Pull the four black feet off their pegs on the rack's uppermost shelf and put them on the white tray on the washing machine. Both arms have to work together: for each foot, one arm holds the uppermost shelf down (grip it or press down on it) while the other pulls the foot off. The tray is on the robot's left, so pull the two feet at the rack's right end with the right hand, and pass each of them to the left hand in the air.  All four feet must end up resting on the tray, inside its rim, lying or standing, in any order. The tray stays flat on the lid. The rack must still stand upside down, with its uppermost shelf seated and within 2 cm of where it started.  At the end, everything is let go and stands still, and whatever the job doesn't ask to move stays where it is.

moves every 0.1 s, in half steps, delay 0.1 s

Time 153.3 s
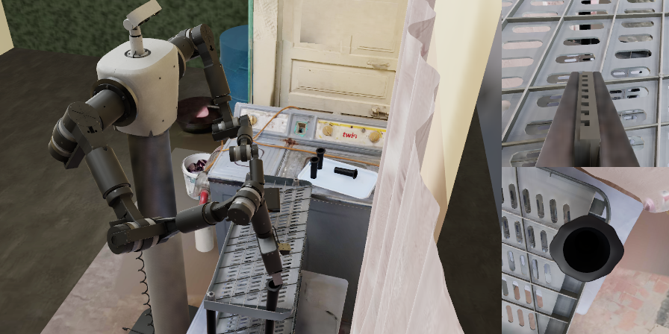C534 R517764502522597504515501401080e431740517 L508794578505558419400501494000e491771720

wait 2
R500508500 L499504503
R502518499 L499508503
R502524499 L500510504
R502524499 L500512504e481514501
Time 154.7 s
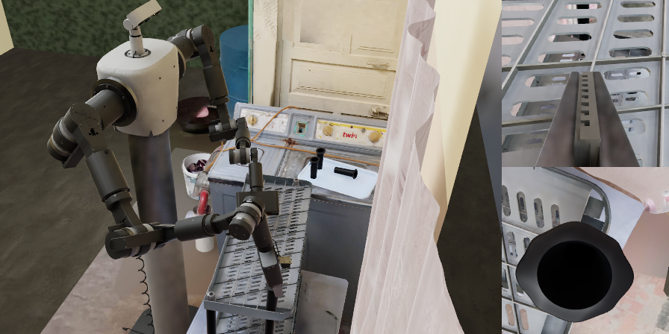C534 R518776501523597503515500401071e428746518 L507798579505557418400500494000e487775722

R498528501 L500512504e485510501
R500530500 L500510504
R500518500500500500460 L501508504
R498506501500500500460 L501504502
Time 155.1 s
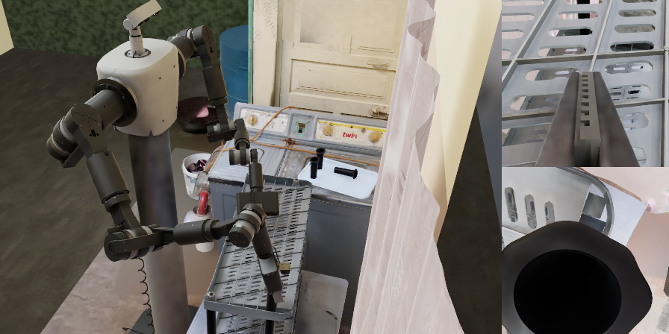C534 R517781501523597503515500401055e427748519 L508799579505556418400501494000e486776722

R500500500500500500460 L501504502
R500500500501502502460 L501504502
R500500500500502500460 L501504502
R500500500500500500460 L501504502
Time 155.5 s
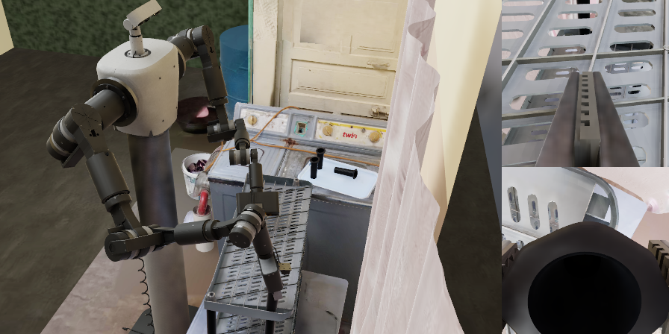C534 R518781501522597503515500401051e427748519 L508799579505556418400501494000e486776722

R500494500 L501504502
R500488500 L501504502
R500480500 L499504503
R500474500 L501504502
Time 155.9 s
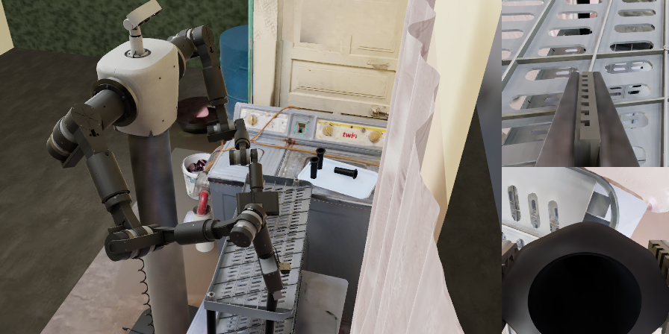C534 R517781501521598503515500401051e428747519 L508799579505556418400501495000e486776722

R502470499 L501504502
R504466499 L501506502
R502470499 L501504502
R502472499 L501504502
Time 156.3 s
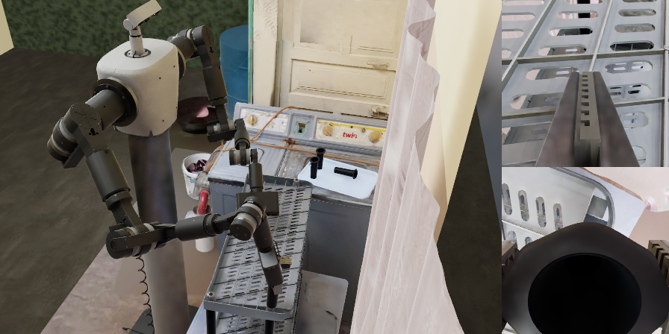C534 R517774502521598503515500401051e429745518 L508799579505556418400501495000e486776722

R502470499 L501494497
R500470500 L502482493
R502458540515502499490 L509454524506502500540
R506444579528504500490 L519428557513504500540
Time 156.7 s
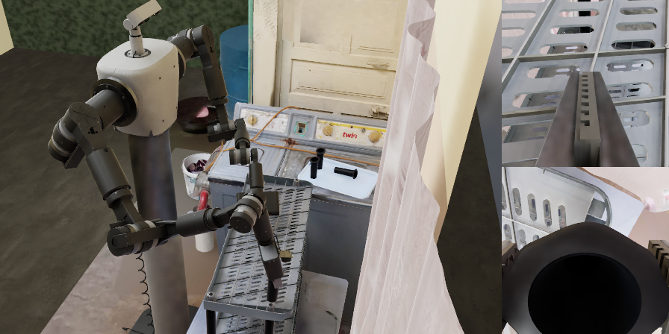C534 R517767504521597507514504401051e432742519 L507796581504559420400500495012e489774723

R509440588532504499490 L527414567512504498540
R509440593532504499490 L530414570514504497540
R508440591532504501490 L530414568514506497531
R508440591534504500490 L530416568514506497513
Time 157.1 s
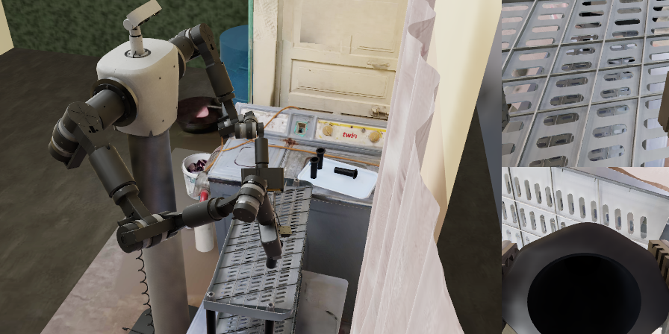C534 R518755523521593530510528405051e438740524 L512779597501568427400500499077e500768726

R508440591533504498490 L530416568515504499500
R507442593532502499490 L530414568514504497500
R507440593532502501490 L530416568514504497500
R509440593534504500490 L530416568512504498500
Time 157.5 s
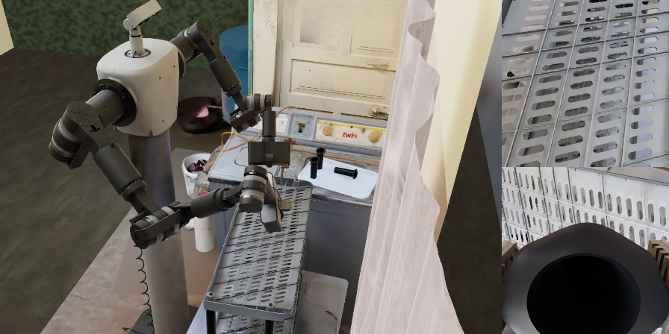C534 R519742543522583551506551414051e446739533 L517763612498577436400500503079e512756728

R509440593533504498490 L530414568514504497500
R507442593533502498490 L530414568515504499500e558418519
R503468554519500499490 L520448537507502497500e538446516
R502492516 L514482510
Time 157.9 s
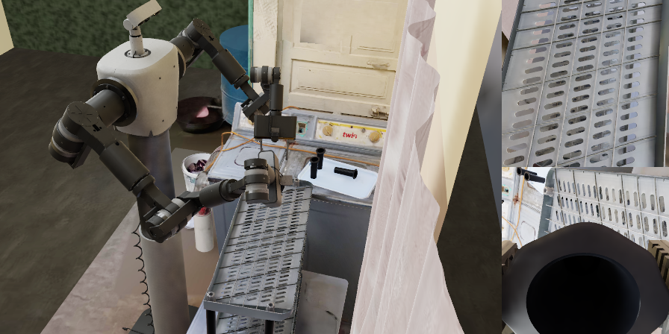C534 R521731561524570567506568427051e451740543 L522747624498582443400501506079e520745731

hold
hold
R505514524504500500490e500518517
R516550582519500499490e495560562
R519584649534500500490e485604614
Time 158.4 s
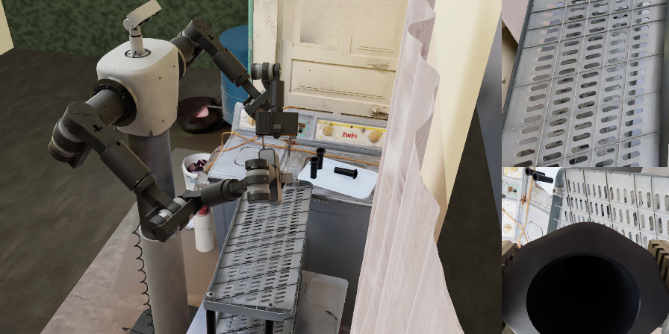C534 R522735567525566571506572431051e450746552 L522747624498582443400501506079e521743731

R511596688548502501490e469624652
R497588691553504506490e452618663
R487564661550506507490e448590647
R488536600532504505490e462552599
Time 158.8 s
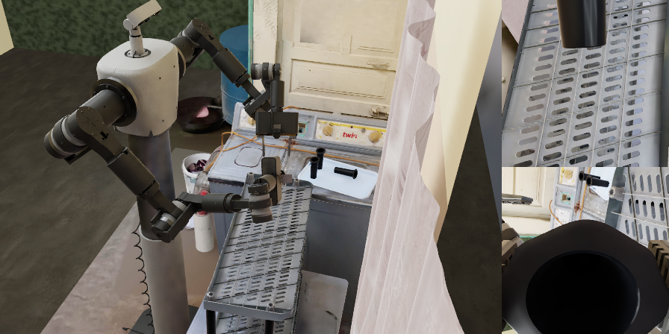C534 R524751603527538588502591459051e445765576 L522747624498582443400501506079e521743731

R491516540512502504490e483520540
R497502510
hold
hold
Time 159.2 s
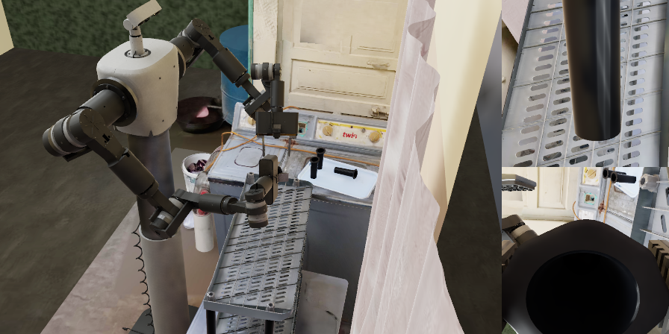C534 R523753609527534590501594465051e441770585 L522747624498582443400501506079e521743731

hold
L498506494499498503488
L494514489499496503488
L492518490501494502500
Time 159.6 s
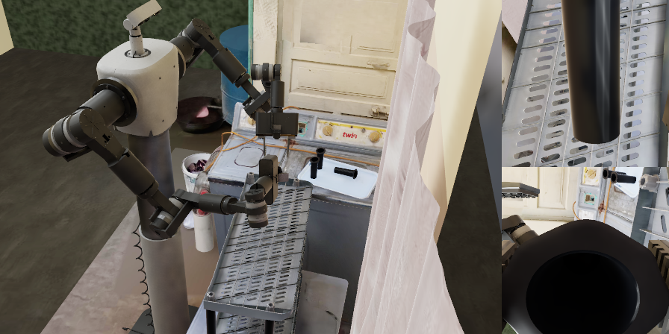C534 R523752609528534590501594465051e441770585 L522749624498582443400500504067e521744731

Re492508479 L494520489
Re490510474 L491518488499496503500e499504503
R499504496 L492518490499494503500e499504503
L496520489501498502492
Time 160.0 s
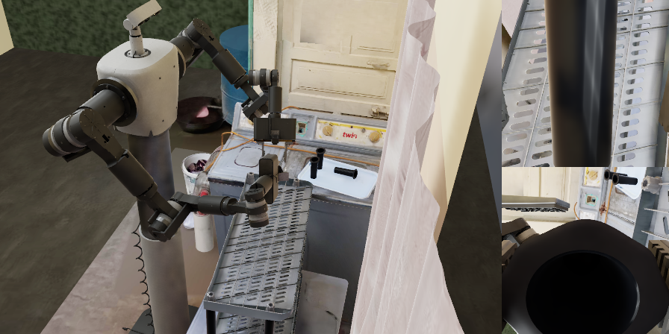C534 R523752609528533590501594465051e440771583 L521752621499581442400499500067e520746731

L499522485501500502492
L498522484
Re493506481 L496524484
Re493506481 L497514493500500500460
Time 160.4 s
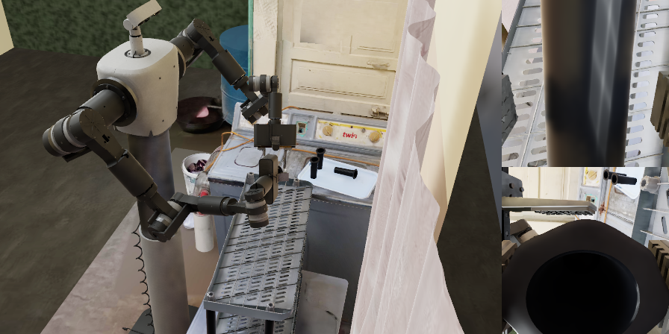C534 R523751609528533590501594466051e440771582 L521757618499582442400498499060e519747730

R499504498 L499502498500500500460
L499500498500500500460
L500500500500500500469
L500498500500500500469
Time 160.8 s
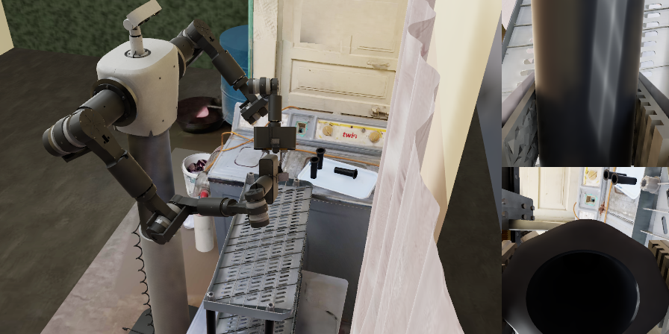C534 R523752609528533590501594465051e439772580 L521758618499582443400498499031e518748730

L499498498500500500469
R500500500500500500530
R500500500500500500530
R500500500500500500523
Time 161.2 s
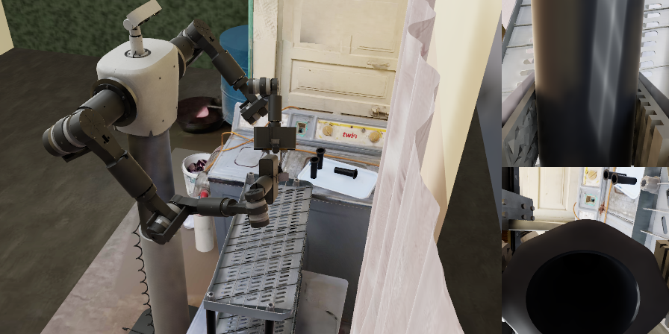C534 R523752609528533590501594465077e439772580 L521758618499582443400498499031e518748730

hold
hold
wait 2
R500494489
R501488480
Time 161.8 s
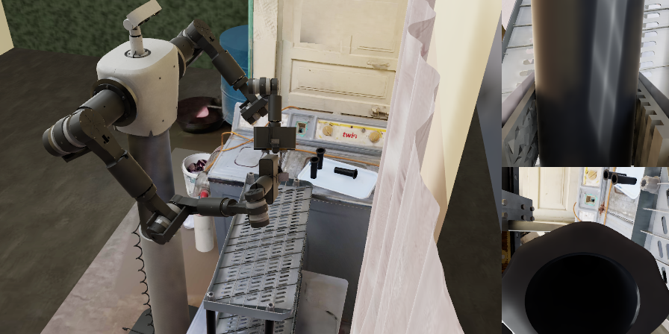C534 R523752608528533590501594465080e440771579 L521758618499582443400498499031e518748730

R500486477
R500484477
R501466461 L521474533
R502446448 L543446565
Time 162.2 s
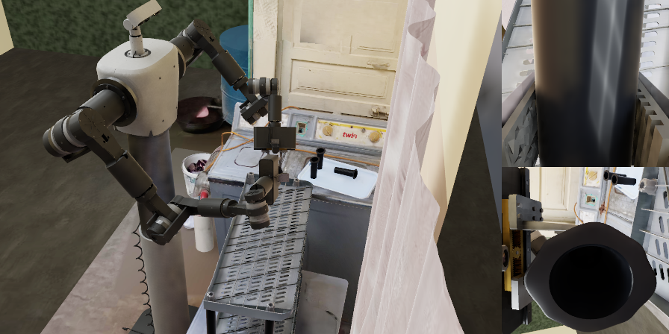C534 R522748603527533590500594465080e442768575 L521756620498582443400497500031e520746732

R504438441 L555432573
R504438441 L558432575
R504464466 L535460542
R503490490 L513488512
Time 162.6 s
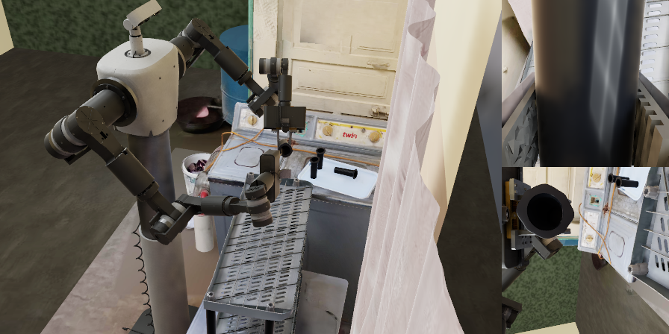C534 R523736592528533590501594465080e446762569 L532744634499582442400499499031e525742739

hold
hold
L525522504501494502490e500510511
L594580523500474511490e496538542
L676662565503450520490e488570583
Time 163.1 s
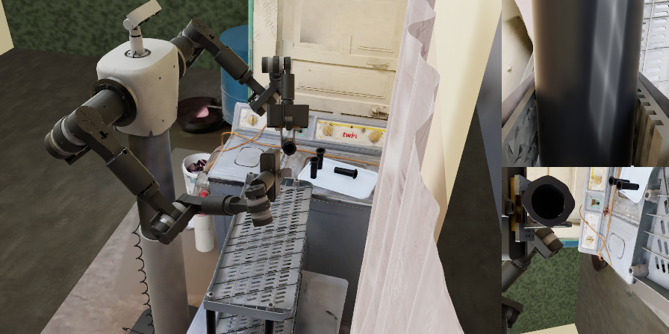C534 R523736592528533590501594465080e447761568 L539749634501581441400495492031e525745744

L731746633509432524490e476590618
L640668601508458516490e482558577
L635702657513456512490e473558589
L605644616508466505490e480540565
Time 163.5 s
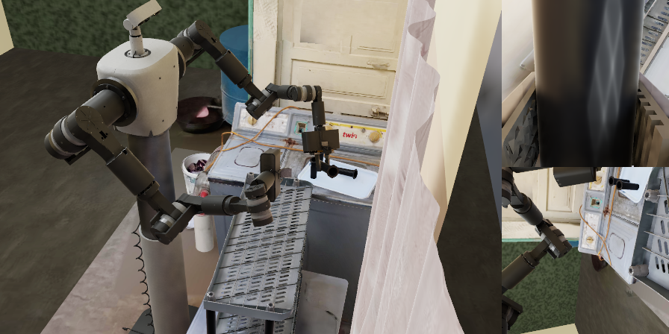C534 R523736592528533590501594465080e447761568 L578790657513584447412485455031e521758762

L611710706521454509490e467548594
L582646646512466504490e475534565
L573692729521462505490e463538589
L551630660513474501490e474526561
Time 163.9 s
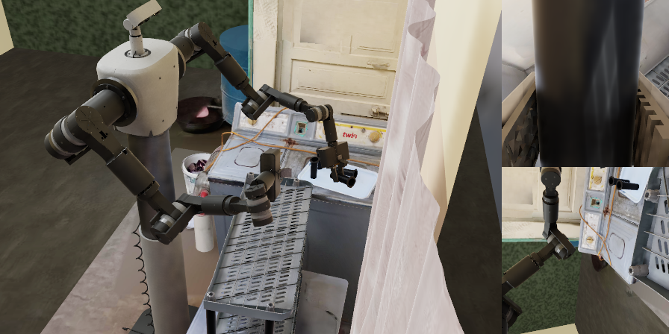C534 R523736592528533590501594465080e447761568 L598825694524589461429489431031e515766778

L533654720521470505490e466526575
L538660755523466500490e460524581
L509604674518480502490e473514555
L499548588509490501490e487506528
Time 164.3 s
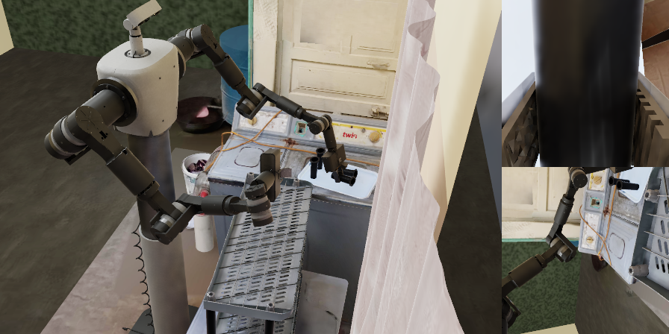C534 R523736592528533590501594465080e447761568 L604854738528594481444499417031e509770791

L501522542504494500490e494502513
L497508516
hold
hold
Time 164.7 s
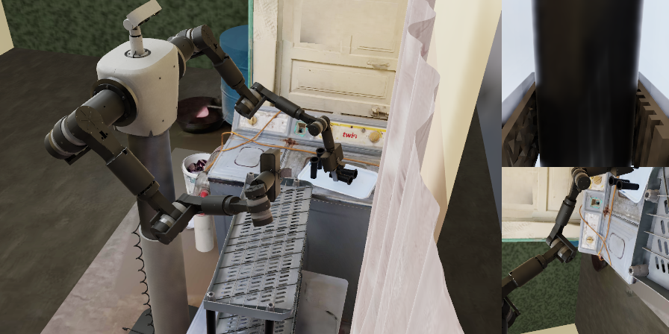C534 R523736592528533590501594465080e447761568 L604857742528595483446500416031e508771793

hold
L500512500
L500524500
L498520501
L499514498
L500508500500502500519
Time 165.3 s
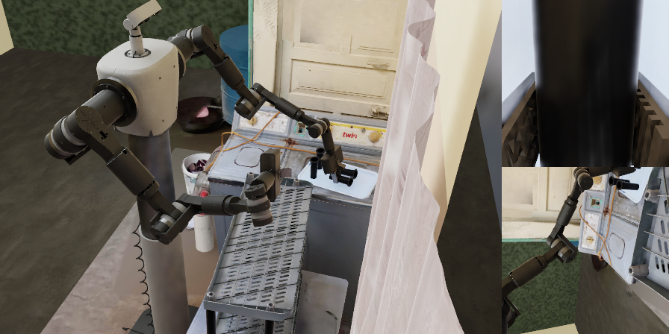C534 R523736592528533590501594465080e447761568 L604860742528594483446500416031e508771792

L500502500500502500519
L500500500500500500515
hold
hold
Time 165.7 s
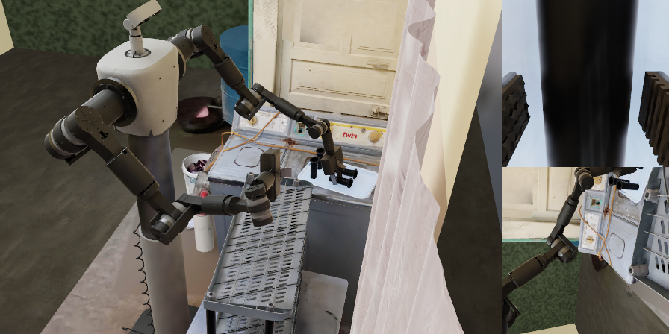C534 R523736592528533590501594465080e447761568 L604860742528594483445501416049e508771792

hold
L500482500
L500464500
L502430499
L503406501
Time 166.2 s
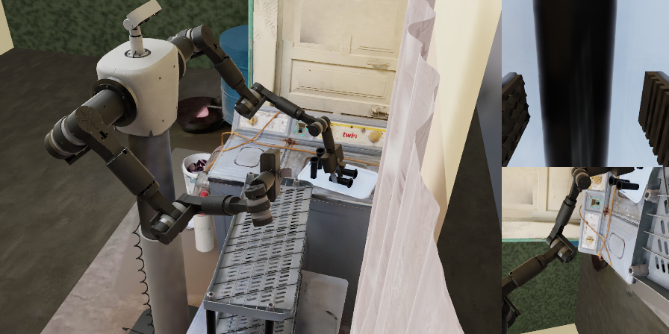C534 R523736592528533590501594465080e447761568 L603853741527595482445500416049e508770794

L498396490499500498530
L493392475499500498530
L477400462499502498514
L466406455
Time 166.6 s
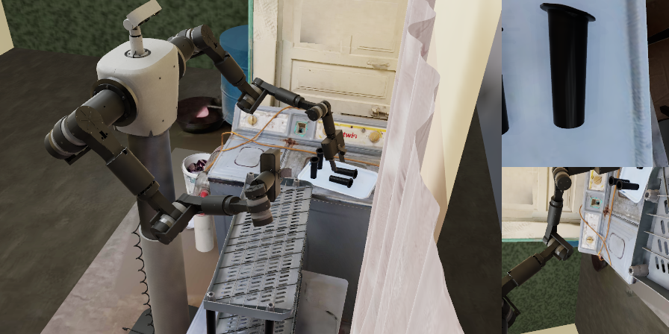C534 R523736592528533590501594465080e447761568 L601831736527594482445500416079e510767798

L479448472
L496486491
hold
hold
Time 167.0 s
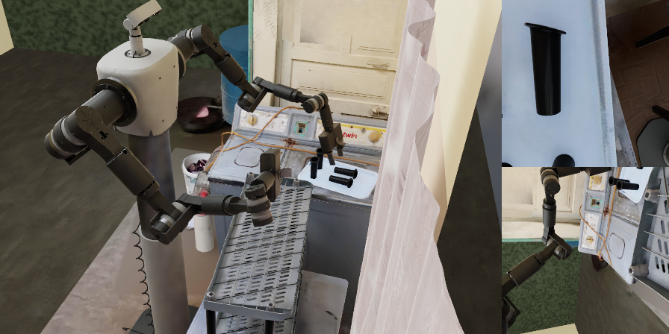C534 R523736592528533590501594465080e447761568 L598824733528594481445500417079e510767799

hold
hold
hold
hold
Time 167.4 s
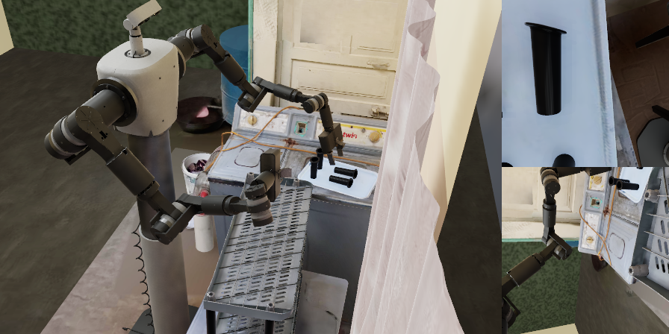C534 R523736592528533590501594465080e447761568 L598824733528594481445500417079e510767799

hold
hold
hold
hold
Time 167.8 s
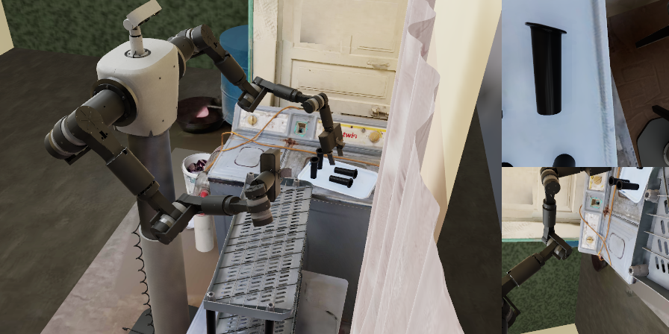C534 R523736592528533590501594465080e447761568 L598824733528594481445500417079e510767799

hold
hold
hold
hold
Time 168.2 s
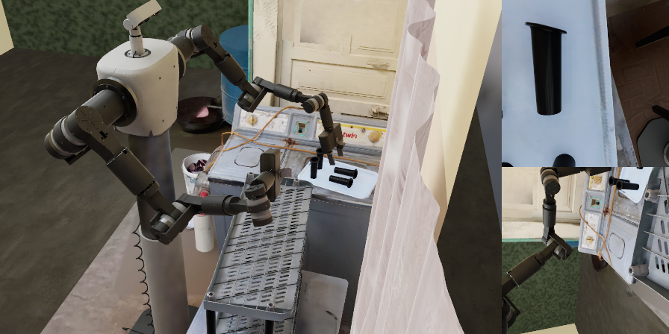C534 R523736592528533590501594465080e447761568 L598824733528594481445500417079e510767799

done
